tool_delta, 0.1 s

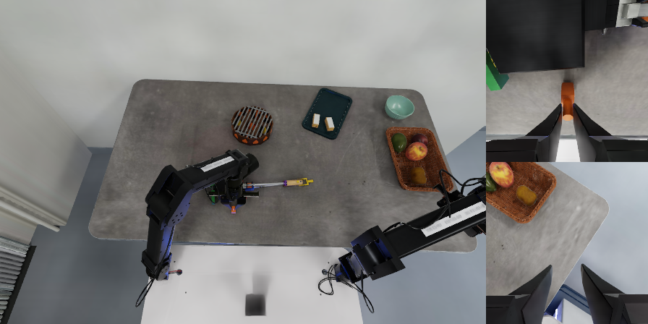R 586 703 237, 35 91 23, 54 1 -84, 33. L -17 935 338, -1 97 -24, 100 1 -2, 10. Camera 979, 2 87 49, 100 -2 0

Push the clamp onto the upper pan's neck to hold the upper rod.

R505489504501499502540 L500500493500501501490
